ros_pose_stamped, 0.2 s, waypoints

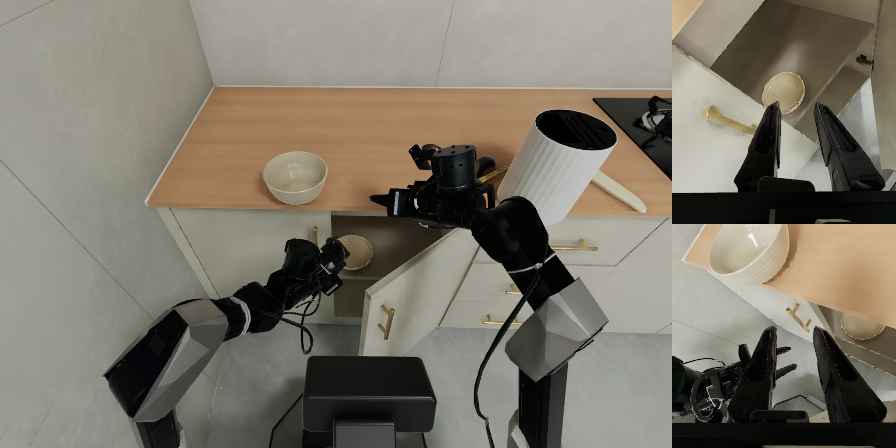R 402 -63 303, 62 64 -45, 45 -77 -46, 32. L 380 24 133, 73 -51 -46, -68 -62 -39, 30. Camera -64 20 753, 66 1 -75, 0 -100 -1
right_pose: {position: {x: 0.4025, y: -0.0632, z: 0.3031}, orientation: {x: -0.845, y: -0.110, z: -0.411, w: 0.324}}
right_gripper: {position: 0.0318}
left_pose: {position: {x: 0.3796, y: 0.0241, z: 0.1327}, orientation: {x: 0.736, y: -0.434, z: 0.518, w: 0.040}}
left_gripper: {position: 0.0298}

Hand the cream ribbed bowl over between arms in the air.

right_pose: {position: {x: 0.4030, y: -0.0629, z: 0.3028}, orientation: {x: -0.846, y: -0.109, z: -0.410, w: 0.323}}
right_gripper: {position: 0.0325}
left_pose: {position: {x: 0.3822, y: 0.0371, z: 0.1967}, orientation: {x: 0.723, y: -0.438, z: 0.533, w: 0.032}}
left_gripper: {position: 0.0307}
